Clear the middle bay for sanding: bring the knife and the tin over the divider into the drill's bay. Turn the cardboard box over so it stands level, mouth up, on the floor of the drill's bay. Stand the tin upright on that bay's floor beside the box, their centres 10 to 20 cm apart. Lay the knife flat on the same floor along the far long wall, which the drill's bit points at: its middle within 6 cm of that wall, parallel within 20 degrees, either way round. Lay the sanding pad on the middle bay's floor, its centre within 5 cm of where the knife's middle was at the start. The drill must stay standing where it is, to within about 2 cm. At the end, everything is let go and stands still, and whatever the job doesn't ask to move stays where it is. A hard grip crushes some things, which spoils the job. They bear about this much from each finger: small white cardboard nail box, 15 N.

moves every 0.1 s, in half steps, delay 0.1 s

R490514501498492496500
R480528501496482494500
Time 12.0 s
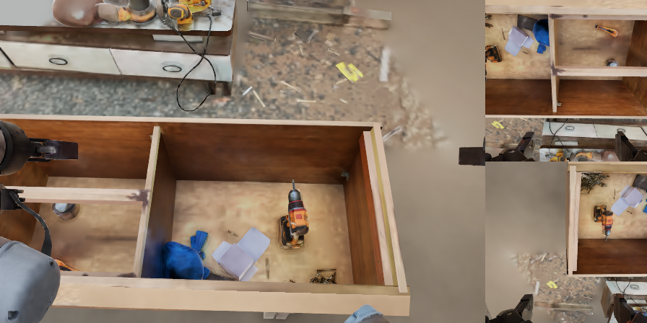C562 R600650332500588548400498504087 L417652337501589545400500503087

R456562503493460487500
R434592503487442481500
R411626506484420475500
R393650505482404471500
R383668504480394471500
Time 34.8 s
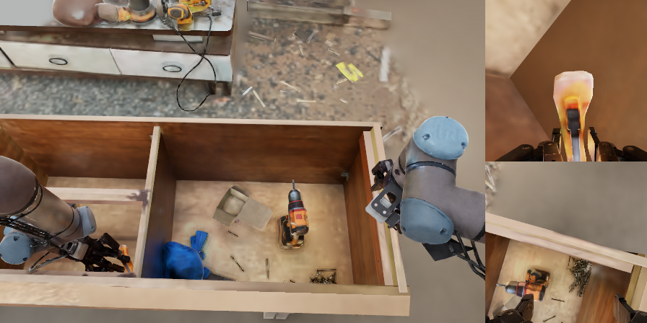C562 R578718334500600500523500403087 L415796323586544475549440564033

L481308519494478522490
L490308521501484520490
L509320521511498517490
L523330520517510513490
L550340524527528510490
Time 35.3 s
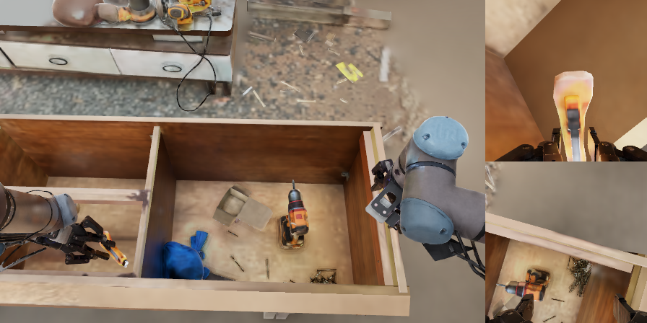C562 R578718334500600500523500403087 L412768327583553483548447570033

L572346527537544509490
L606362535548560507490
L631378541556572508490
L653412551561582510490
L664442560565588513490
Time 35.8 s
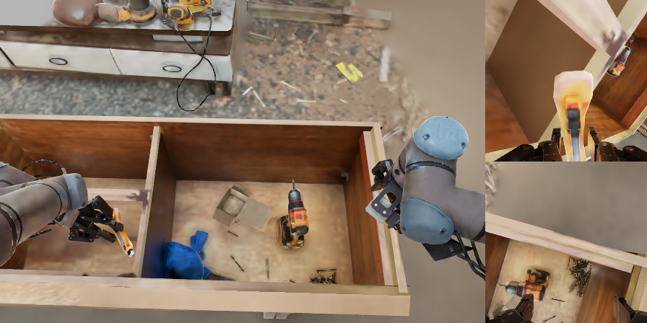C562 R578718334500600500523500403087 L425746332576561475564438544033

L667486572567592517490
L667522582569594521490
L656566591570594529490
L643600600570594535490
L619634607567588541490
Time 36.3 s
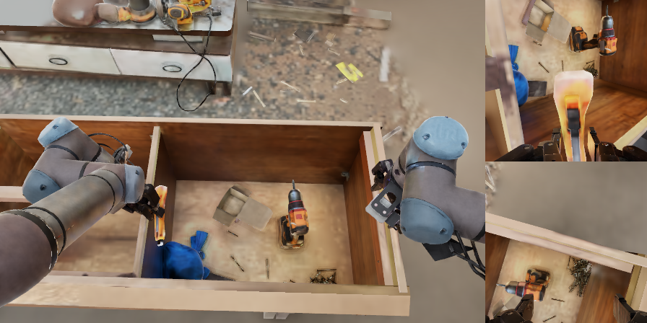C562 R578718334500600500523500403087 L449745342554577467579440487033

L596656611565584545490
L570674613561576546490
L548684616557570546490
L530692616553564548490
L516694615551558548490
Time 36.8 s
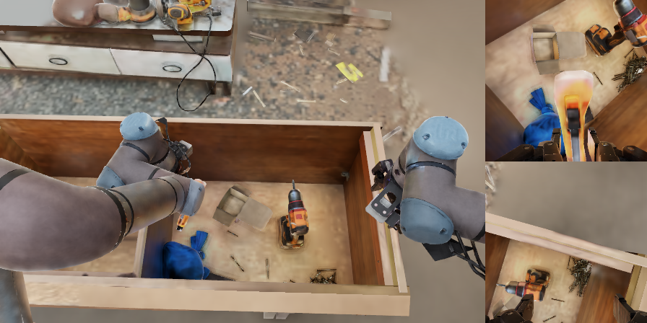C562 R578718334500600500523500403087 L462769359522595480573470438033

L506696617549556548490
L500696616547554547490
L494696616545556549490
L490696616543556549490
L488694615541560551490
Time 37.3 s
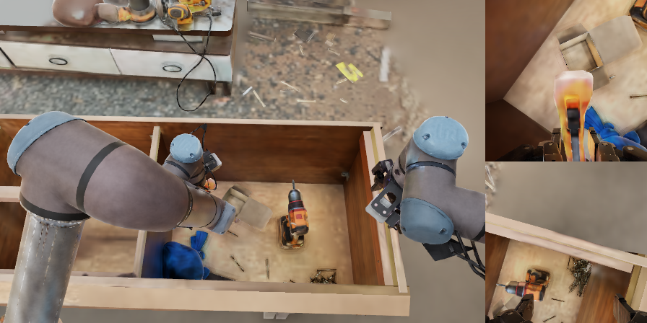C562 R578718334500600500523500403087 L463799376494600502553505416033

L486694615539562551490
L484688609532564552490
L485682605526566552490
L488658587519564547490
L491636574511560543490
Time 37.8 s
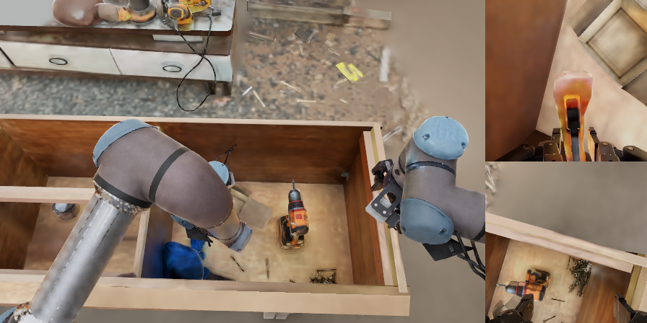C562 R578718334500600500523500403087 L461828394473593526519531407033

L494606556506550534490
L497582544502540528490
L498554528501526518490
L499534518499516510490
L499518510500508506517
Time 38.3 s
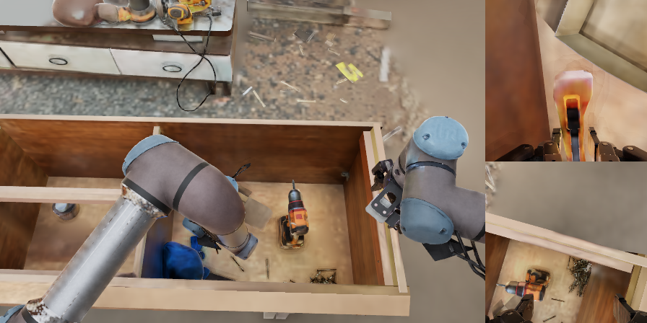C562 R578718334500600500523500403087 L461843402465586537490535407033

L500510504500504502517
L500506502500502502517
L498504500500502500517
L500502500500500500517
hold
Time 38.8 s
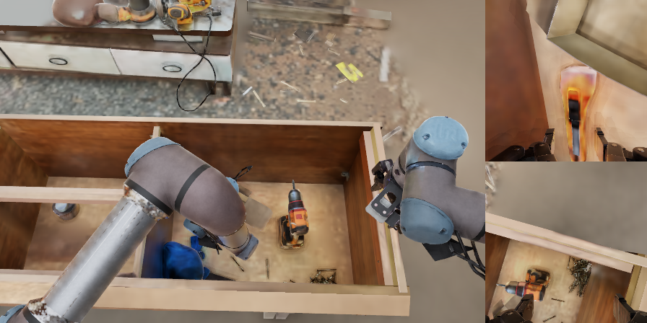C562 R578718334500600500523500403087 L461845403465586537486535407048

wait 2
L495492490495506510500
L491484479491514517500
L484470467480528535500
L481456459471538548500
L473440452455552565538
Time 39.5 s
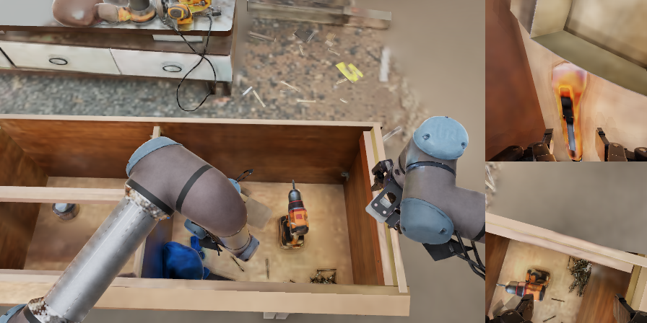C562 R578718334500600500523500403087 L459844401461585536479530407049

L467428450444562580538
L461412453431570595538
L459398457422576607538
L456386467416578616529
L457378479411580622514
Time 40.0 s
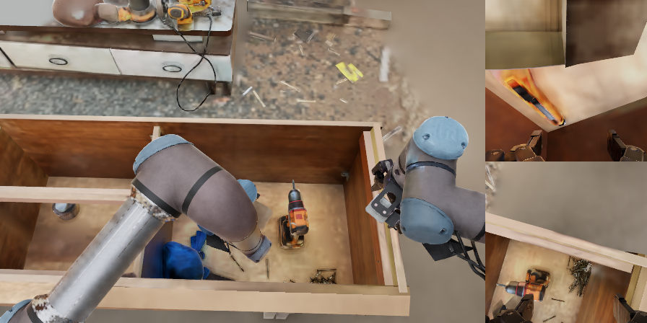C562 R578718334500600500523500403087 L454834393437572528447486417081

L462374497413578626500
L465374512415576628500
L478380531425574627500
L487388545435574626500
L500406558448578615500
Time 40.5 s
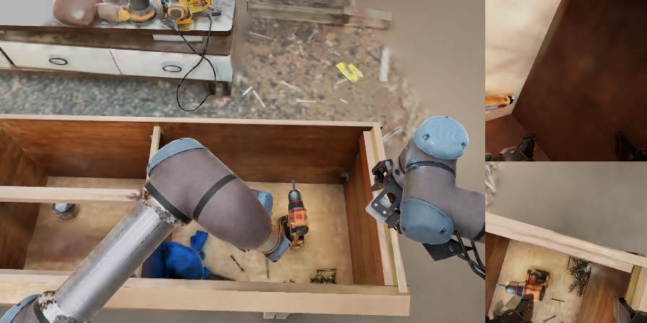C562 R578718334500600500523500403087 L447816392413534535453421460087

L513420571459584603500
L525446572468590578500
L531466566474588556500
L531486550478572535500
L534506532473570514500
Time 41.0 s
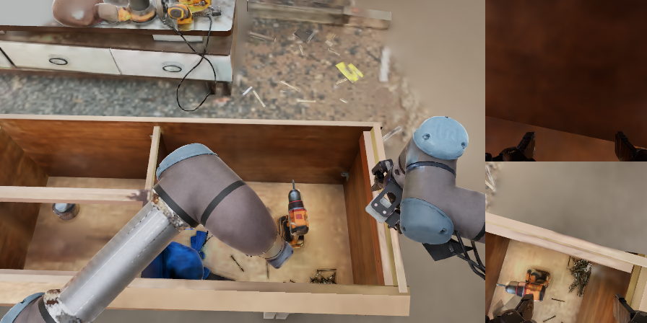C562 R578718334500600500523500403087 L448804402426501567489401490087

L539522521464572499500
L546540497449570486500
L554554476435568477500
L556568442422558472500
L558578414414548472500
